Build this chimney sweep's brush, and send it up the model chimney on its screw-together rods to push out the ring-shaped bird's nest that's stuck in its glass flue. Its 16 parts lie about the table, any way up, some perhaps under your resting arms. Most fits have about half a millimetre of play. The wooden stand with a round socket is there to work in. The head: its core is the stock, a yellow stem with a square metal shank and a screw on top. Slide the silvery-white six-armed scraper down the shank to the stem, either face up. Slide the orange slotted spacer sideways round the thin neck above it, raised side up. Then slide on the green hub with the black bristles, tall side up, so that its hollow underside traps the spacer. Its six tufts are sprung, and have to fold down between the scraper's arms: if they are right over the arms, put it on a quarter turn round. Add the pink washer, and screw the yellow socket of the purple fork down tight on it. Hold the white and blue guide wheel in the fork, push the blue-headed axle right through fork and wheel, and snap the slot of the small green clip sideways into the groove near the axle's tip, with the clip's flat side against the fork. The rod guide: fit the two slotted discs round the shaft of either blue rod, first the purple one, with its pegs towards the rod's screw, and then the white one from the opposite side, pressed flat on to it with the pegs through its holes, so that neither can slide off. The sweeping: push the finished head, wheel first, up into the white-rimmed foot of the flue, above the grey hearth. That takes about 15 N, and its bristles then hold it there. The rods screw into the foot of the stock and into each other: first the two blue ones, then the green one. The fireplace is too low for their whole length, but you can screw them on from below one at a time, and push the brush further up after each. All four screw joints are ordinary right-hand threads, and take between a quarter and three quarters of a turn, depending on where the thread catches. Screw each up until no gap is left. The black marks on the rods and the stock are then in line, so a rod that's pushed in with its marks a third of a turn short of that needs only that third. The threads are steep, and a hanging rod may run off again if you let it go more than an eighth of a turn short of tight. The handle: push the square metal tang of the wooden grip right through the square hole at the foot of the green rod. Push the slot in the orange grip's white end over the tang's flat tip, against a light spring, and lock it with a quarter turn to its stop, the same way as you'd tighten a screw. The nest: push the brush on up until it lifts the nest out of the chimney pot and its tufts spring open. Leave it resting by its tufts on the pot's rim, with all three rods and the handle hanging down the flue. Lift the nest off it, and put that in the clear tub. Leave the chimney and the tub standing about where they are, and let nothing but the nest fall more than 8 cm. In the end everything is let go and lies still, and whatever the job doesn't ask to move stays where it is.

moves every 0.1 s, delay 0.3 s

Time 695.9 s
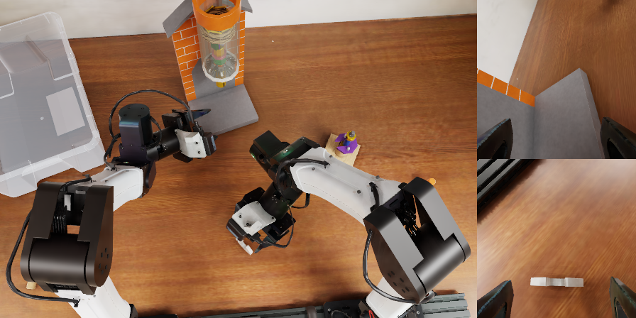C569 R503708285453573451430502571066 L485699349577534555521567429060

R498500495499498504500
R497500495499498504500
R497499495499499504500
R497499495499499504500
R497499495499499504500
R498499495499499504500
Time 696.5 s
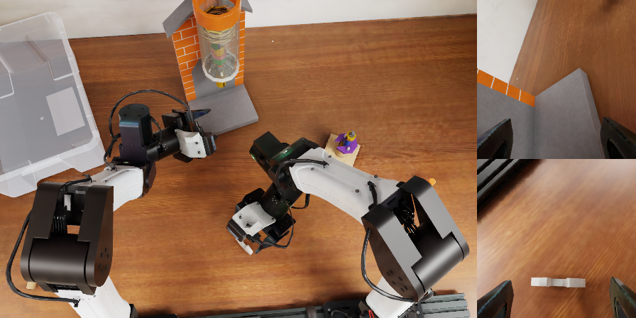C569 R504708285453573451430502571066 L485699349577534555521567429060

R498499495499499504500
R498498496499499504500
R498497497500499503500
R498498497500499503500
R498498497500499503500
R498498497500499503500
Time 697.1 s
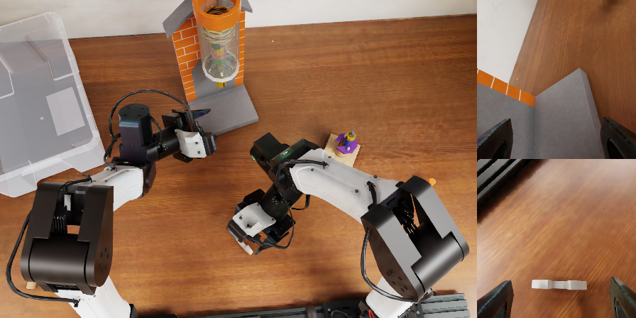C569 R503709284452573451430502571066 L485699349577534555521567429060

R498498497500499503500
R498498497500499503500
R499497497
R499497498
R499498500
R499498500
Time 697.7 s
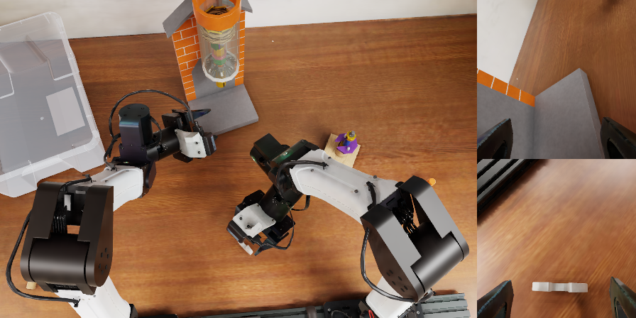C569 R503709284451572450429501571066 L485699349577534555521567429060

R499498500
R500498500
R500498500
R500498500
R500498501
R499497501
R499497501
R500505501501501501500
R500512501501502501500
R501511500
R502512499498503499500
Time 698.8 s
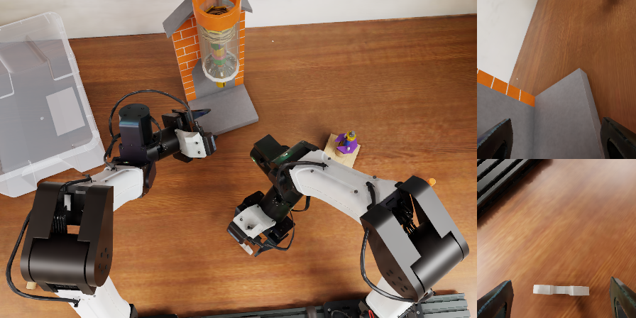C569 R503709284451571450429500570066 L485699349577534555521567429060

R501512500498503499500
R502514499497504498500
R502513500496504498500
R502510500496504498500
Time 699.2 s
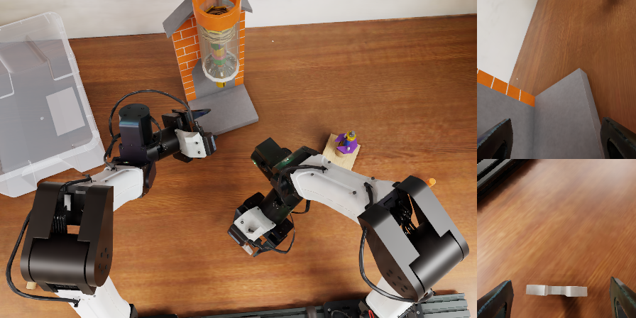C569 R503713284448571452429496571066 L485699349577534555521567429060

R502509500497503498500
R502510500497503498500
R502511500497503498500
R502509500497503497500
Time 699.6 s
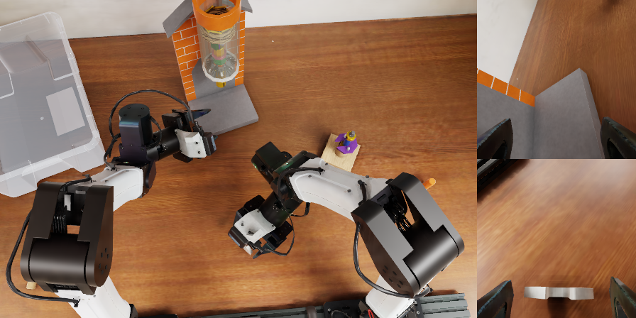C569 R503715283448571452430496571066 L485699349577534555521567429060

R502505500497502497500
R502503501497502498500
R501503502498502498500
R501503502498502498500
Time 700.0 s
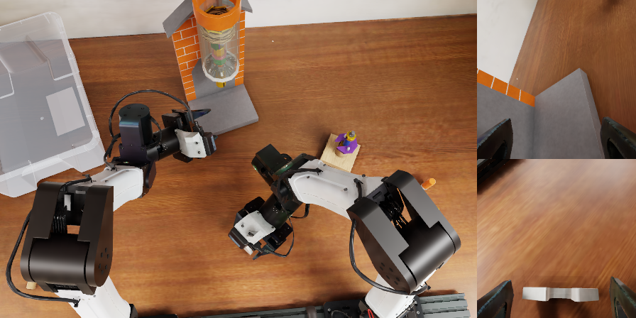C569 R503717283448571452430497572066 L485699349577534555521567429060

R501502502498502498500
R501502502498502498500
R501502503498502498500
R501502503498502498500
R501502503499502499500
R500502503
R501502502498502499500
R501502502498502498500
R501502502498502498500
R501501502498502498473
R501500503499502498473
R501500503499502499487
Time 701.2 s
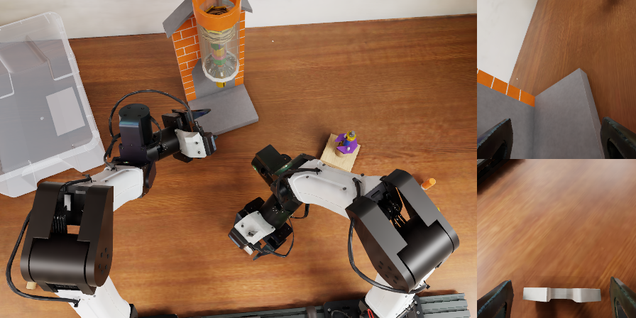C569 R503718283448571452430498572066 L485699349577534555521567429060

R501500503499502499492
R500500503499502499492
R500500503499502499492
R501500503499502498490
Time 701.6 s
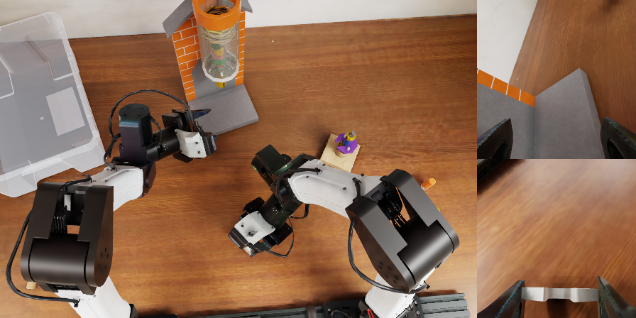C569 R503718283448571452430498572048 L485699349577534555521567429060

R501500503498502498490
R501500503
R500500503
R500500503
R500500504
R500500504
R500500504
R500500503
R500500503
R500500503
R500487504499503498490
R500474505498504498490
R499463514496510496490
R496456523497516495490
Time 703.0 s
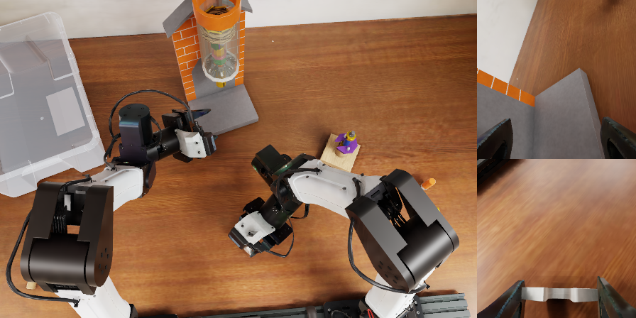C569 R503718282449570451430500572048 L485699349577534555521567429060

R498461528495520494490
R501468528492523492490
R503474527490524491490
R503476526490524491490
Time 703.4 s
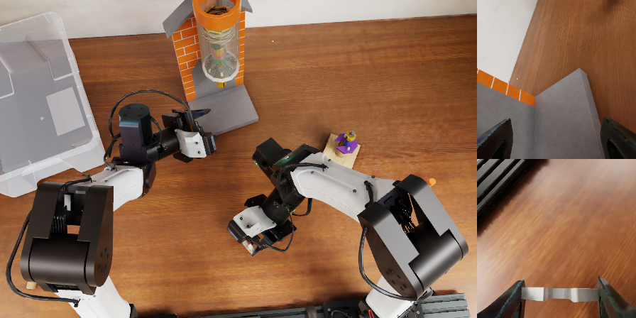C569 R504708284449570450438510578048 L485699349577534555521567429060

R503475525490524491490
R504475524490524491490
R504476524490524491490
R505476525490524491490
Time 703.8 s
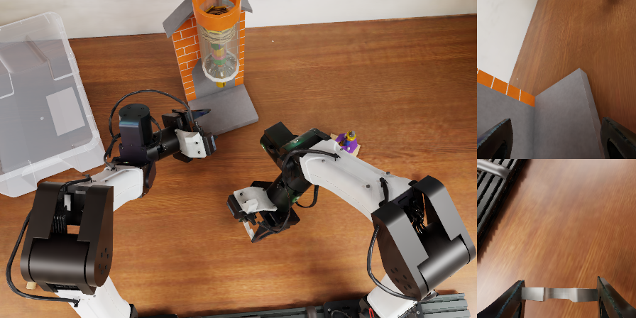C569 R505704289447570453456525586048 L485699349577534555521567429060

R506477525489525491490
R507479525489525491490
R507482523489524491490
R507483523489524491490
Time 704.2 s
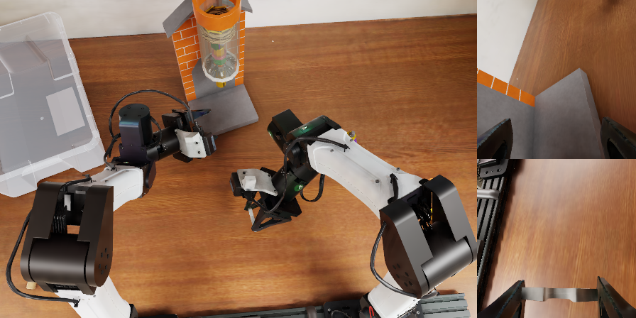C569 R507699295444570455479540589048 L485699349577534555521567429060

R508485523488524491490
R509486523487524491490
R510488523487524491490
R510490523487524491490
